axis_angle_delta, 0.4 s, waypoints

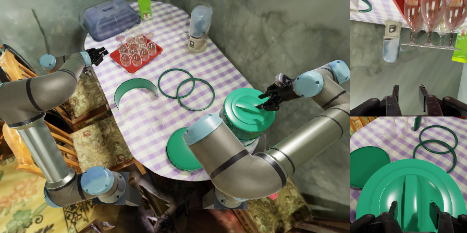R 350 -399 300, 15 47 -87, 95 -31 0, 53. L 710 404 231, 62 -78 8, 78 62 -10, 35. Camera -140 -28 1071, 46 1 -89, 3 -100 0

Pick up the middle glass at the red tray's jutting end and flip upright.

right position: -0.2 -0.4 1.8; rotation: -0.49 0.87 0.06 0.2; gripper: 5.3
left position: 2.7 0.2 -8.8; rotation: 0.50 -0.04 0.86 14.3; gripper: 3.5
